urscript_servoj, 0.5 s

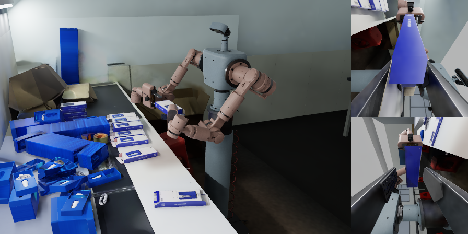R joints -63 76 79 -78 108 95 13, 390 -64 289, -22 98 0, 0 0 -100, 47. L joints -121 -99 79 -85 -89 118 -27, 375 129 283, -33 -94 0, 0 0 100, 29. Camera 944 1739 874, -32 -88 -34, -94 34 0
servoj([-1.0975, 1.3331, 1.3822, -1.3621, 1.8869, 1.6531, 0.2237]) # right
rq_move(109) # right
servoj([-2.1077, -1.7227, 1.3758, -1.4762, -1.5468, 2.0596, -0.4627]) # left
rq_move(165) # left

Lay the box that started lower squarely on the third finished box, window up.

servoj([-1.0860, 1.3367, 1.3747, -1.3252, 1.8883, 1.6717, 0.1982]) # right
rq_move(113) # right
servoj([-2.1065, -1.7293, 1.3755, -1.4790, -1.5428, 2.0515, -0.4636]) # left
rq_move(177) # left
